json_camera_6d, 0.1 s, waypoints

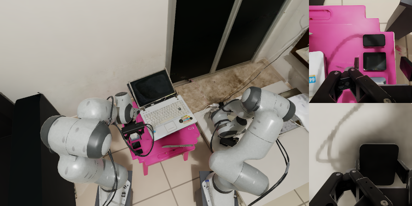R 528 282 1424, 2 52 85, -90 -36 24, 62. L -122 233 1198, 16 83 54, -94 29 -16, 69. Camera 1388, -2 -53 -85
{"right": {"position": [0.528, 0.282, 1.424], "rotation": [-0.436, 0.771, -0.465, -0.900, -0.364, 0.241], "gripper": 0.062}, "left": {"position": [-0.122, 0.233, 1.198], "rotation": [0.289, 0.481, -0.828, -0.944, 0.288, -0.162], "gripper": 0.069}}

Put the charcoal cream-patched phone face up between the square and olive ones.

{"right": {"position": [0.525, 0.249, 1.372], "rotation": [-0.436, 0.770, -0.466, -0.900, -0.364, 0.240], "gripper": 0.021}, "left": {"position": [-0.122, 0.233, 1.198], "rotation": [0.283, 0.481, -0.830, -0.945, 0.286, -0.156], "gripper": 0.068}}
